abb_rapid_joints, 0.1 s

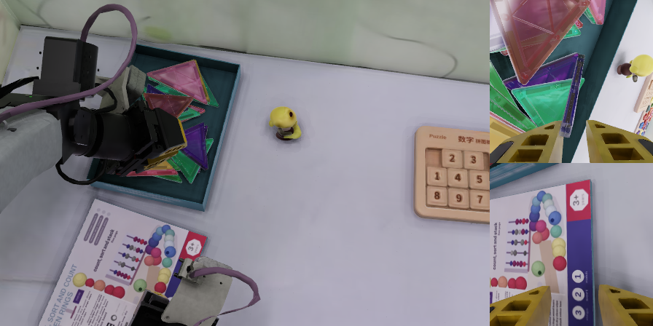R joints 80 98 56 -29 31 92, 145 96 55, 55 17 -82, -20 -92 -33, 33. L joints 1 103 57 -25 41 -31, 359 128 53, 26 -65 -71, 31 -64 70, 16. Camera 56 -2 817, 35 4 -94, 11 -99 0
T_ROB_R: MoveAbsJ [79.5,98.0,55.8,-29.4,30.5,91.9], vmax, fine, tool0;
T_ROB_R: g_MoveTo 33.3;
T_ROB_L: MoveAbsJ [1.1,103.2,57.0,-24.8,40.7,-30.8], vmax, fine, tool0;
T_ROB_L: g_MoveTo 16.0;

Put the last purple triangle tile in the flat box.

T_ROB_R: g_MoveTo 34.3;
T_ROB_L: MoveAbsJ [2.2,101.8,57.1,-26.3,41.2,-29.4], vmax, fine, tool0;
T_ROB_L: g_MoveTo 15.8;
